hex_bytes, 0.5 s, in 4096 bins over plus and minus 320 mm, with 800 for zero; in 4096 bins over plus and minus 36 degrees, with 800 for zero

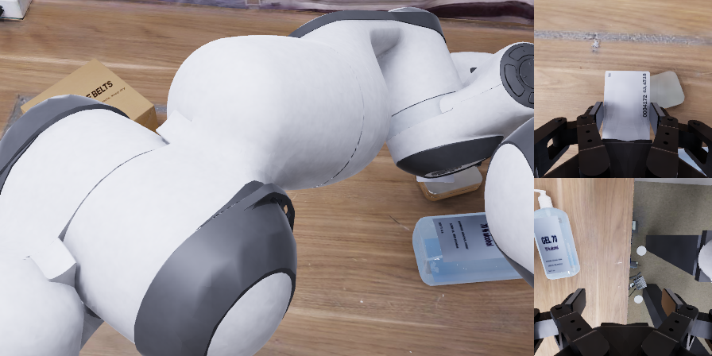R 267 579 284, 0 100 -3, -7 -3 -100, 85. L 245 771 576, -4 92 39, 100 4 -1, 50. Camera 889, 0 82 57, 100 0 0

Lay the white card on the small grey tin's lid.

80080080080080080000585B8F38948007FE7FCE27
